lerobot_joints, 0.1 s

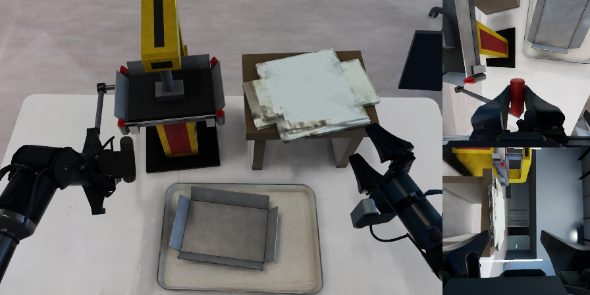R joints -8 70 -25 -48 -51 -55, 339 -228 275, 89 46 -1, 1 -1 100, 99. L joints -9 76 -63 -5 57 78, 308 243 212, 39 -12 -91, -92 -12 -38, 24. Camera -3 2 878, 49 4 -87, 3 -100 -3
{"right_j1.pos": -8.4, "right_j2.pos": 70.0, "right_j3.pos": -25.4, "right_j4.pos": -47.9, "right_j5.pos": -51.2, "right_j6.pos": -55.2, "right_grip.pos": 99, "left_j1.pos": -9.0, "left_j2.pos": 76.1, "left_j3.pos": -62.9, "left_j4.pos": -4.9, "left_j5.pos": 56.9, "left_j6.pos": 77.7, "left_grip.pos": 24}

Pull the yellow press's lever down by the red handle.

{"right_j1.pos": -8.4, "right_j2.pos": 70.0, "right_j3.pos": -25.4, "right_j4.pos": -47.9, "right_j5.pos": -51.2, "right_j6.pos": -55.2, "right_grip.pos": 99, "left_j1.pos": -9.8, "left_j2.pos": 73.5, "left_j3.pos": -68.3, "left_j4.pos": -1.5, "left_j5.pos": 56.9, "left_j6.pos": 77.0, "left_grip.pos": 20}
